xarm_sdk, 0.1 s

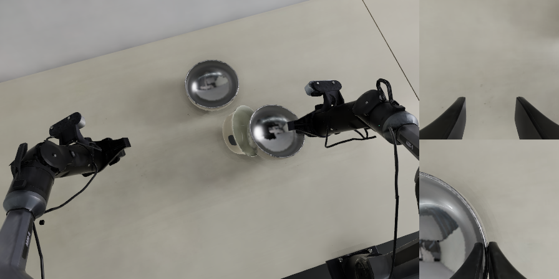R 348 -295 60, 31 33 -89, -9 -92 -38, 5. L 404 148 110, 23 -39 -89, -2 -92 40, 40. Camera 110 16 884, 32 -10 -94, -31 -95 0
right.set_servo_cartesian([347.7, -295.5, 60.4, -157.0, -15.1, -11.7])
right.set_gripper_position(39)
left.set_servo_cartesian([403.8, 147.5, 109.5, 156.0, -12.8, 4.4])
left.set_gripper_position(347)

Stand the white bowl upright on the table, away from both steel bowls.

right.set_servo_cartesian([349.6, -297.1, 77.0, -159.2, -16.0, -11.1])
right.set_gripper_position(0)
left.set_servo_cartesian([404.5, 119.0, 118.5, 156.8, -12.4, 3.5])
left.set_gripper_position(346)
